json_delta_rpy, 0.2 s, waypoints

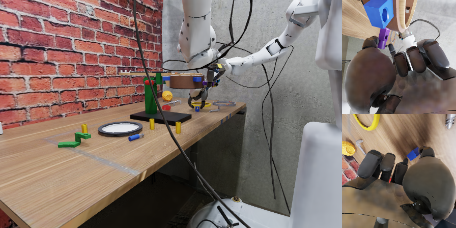R 508 -244 29, 7 -51 -86, -99 -12 -1, 40, tips -68 -139 230, -63 -187 229, -30 -140 134, -6 -137 139, 10 -146 127. L 333 14 194, 60 -50 -62, -14 -83 54, 30, tips -60 150 218, -58 190 219, -28 153 120, -7 157 116, 12 161 110. Camera 28 820 242, 52 -83 -22, -85 -53 0

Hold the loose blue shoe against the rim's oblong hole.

{"right": {"position": {"x": -1.0, "y": -1.9, "z": -7.0}, "rotation": {"roll": 0.3, "pitch": 0.2, "yaw": 0.6}, "grip": 0.45, "thumb": {"thumb_x": 0.1, "thumb_y": -0.2, "thumb_z": 0.0}, "index": {"index_x": 0.1, "index_y": 0.4, "index_z": -0.1}, "middle": {"middle_x": 0.0, "middle_y": -0.1, "middle_z": -0.1}}, "left": {"position": {"x": -0.8, "y": 0.0, "z": -0.5}, "rotation": {"roll": -0.1, "pitch": 0.6, "yaw": -0.1}, "grip": 0.34, "index": {"index_x": 0.1, "index_y": -0.4, "index_z": -0.1}, "middle": {"middle_x": 0.0, "middle_y": 0.0, "middle_z": -0.1}, "ring": {"ring_x": 0.0, "ring_y": 0.0, "ring_z": 0.1}}}
